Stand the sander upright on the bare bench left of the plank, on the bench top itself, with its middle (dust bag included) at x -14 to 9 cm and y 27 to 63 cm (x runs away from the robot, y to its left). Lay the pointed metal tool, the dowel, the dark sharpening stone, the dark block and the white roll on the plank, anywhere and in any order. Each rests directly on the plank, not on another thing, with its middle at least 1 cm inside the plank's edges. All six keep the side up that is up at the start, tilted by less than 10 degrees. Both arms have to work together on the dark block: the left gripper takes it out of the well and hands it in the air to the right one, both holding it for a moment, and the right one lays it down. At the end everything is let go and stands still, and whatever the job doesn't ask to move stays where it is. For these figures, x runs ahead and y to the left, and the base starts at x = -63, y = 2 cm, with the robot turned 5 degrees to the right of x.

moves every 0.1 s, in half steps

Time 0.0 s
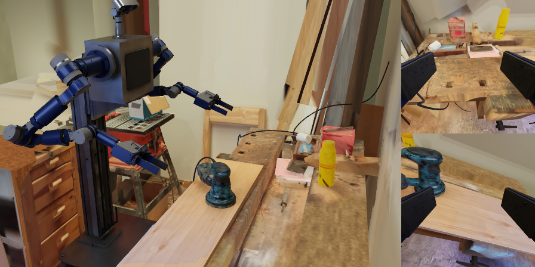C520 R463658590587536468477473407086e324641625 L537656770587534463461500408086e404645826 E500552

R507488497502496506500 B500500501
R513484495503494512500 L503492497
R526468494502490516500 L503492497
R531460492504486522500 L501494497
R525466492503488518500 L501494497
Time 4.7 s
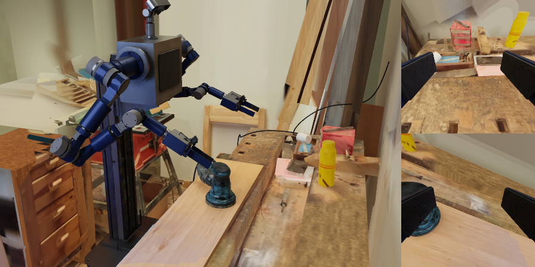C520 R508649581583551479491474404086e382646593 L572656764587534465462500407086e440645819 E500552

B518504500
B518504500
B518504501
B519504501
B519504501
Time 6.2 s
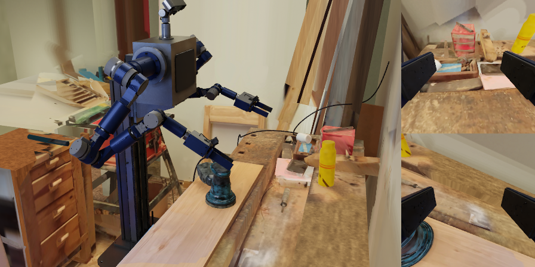C520 R526649578583551479492474404086e401646589 L590656762587534465463500407086e457645816 E500552

B519504501
B519504501
B518504501
B518504501
B518504500
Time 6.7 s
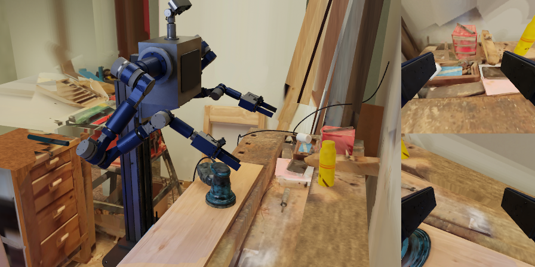C520 R533649577583551479492474404086e407646588 L596656761587534465463500407086e462645815 E500552

B518504500
B518504501
B519504501
B519504501
B514503501
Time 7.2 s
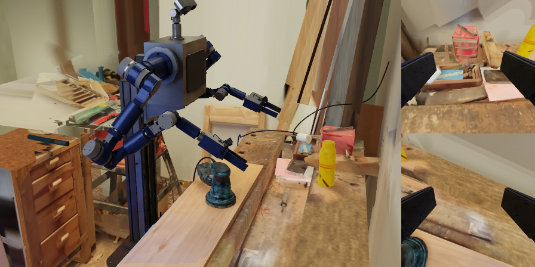C520 R538649577583551479492474404086e413646587 L601656760587534465463500407086e468645814 E500552

B509502500
hold
hold
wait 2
R503498507504494511500
R503498514506488521500
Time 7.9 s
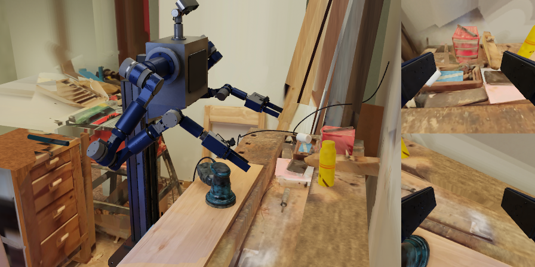C520 R540649578580557483497475403086e420644581 L603656760587534465463500407086e470645813 E500552

R506496521505474537500
R506498532508464550500
R500494534505454554500
R493496539505444552500
R484500542503436542500
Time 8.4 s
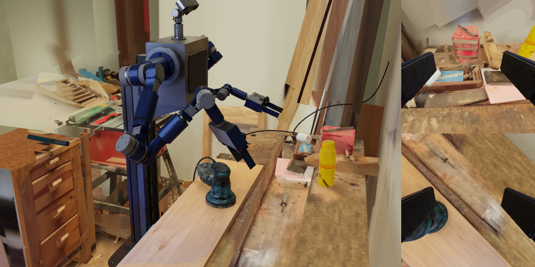C520 R540650586551585511539488409086e449629558 L603656760587534465463500407086e470645813 E500552

R478504544500432534500
R469510544498428524500
R466510545499424515500
R459514543501424508500
R456516542503422501500
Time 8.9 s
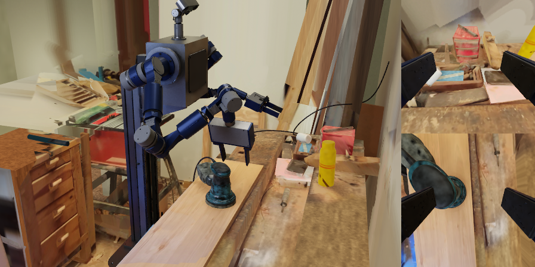C520 R530654599514593534593499463086e463621555 L603656760587534466464500407086e469645813 E500552

R455518540503422501500
R455516540501424502500
R461514534500436500500
R468512529502446499500
R479518523500464500500
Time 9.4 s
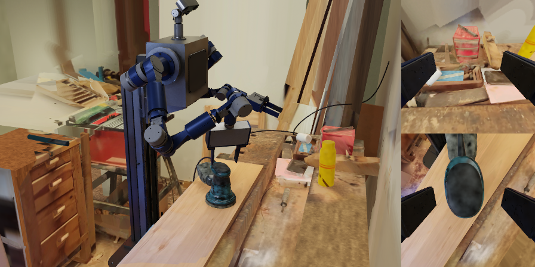C520 R520658607493593537598499520086e469621558 L603656760587534466464500407086e469645813 E500552

R487524518500482500500
R495516508500494500500
R499504503
hold
hold
R496522506
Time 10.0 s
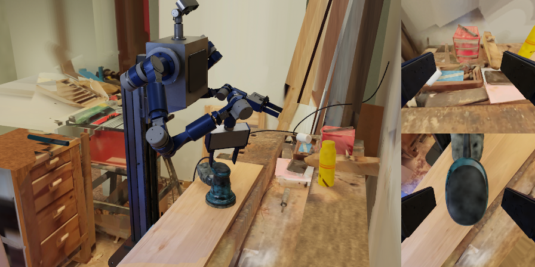C520 R519662609490593536596500527086e468623559 L603656760587534466464500407086e469645813 E500552

R490542512
R488556519
R491562522
R494550519
R495534515
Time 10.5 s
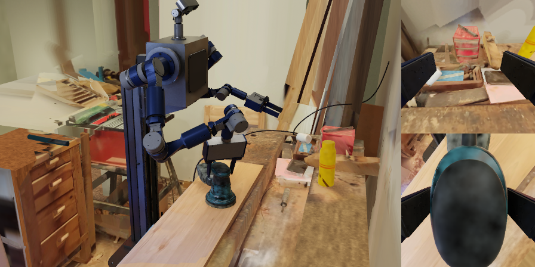C520 R517675614490593536596500527086e464628562 L603656760587534466464500407086e469645813 E500552

R498516507500500500460
R499506503500500500460
R500502500500500500460
R500500500500500500460
R500500500500500500460
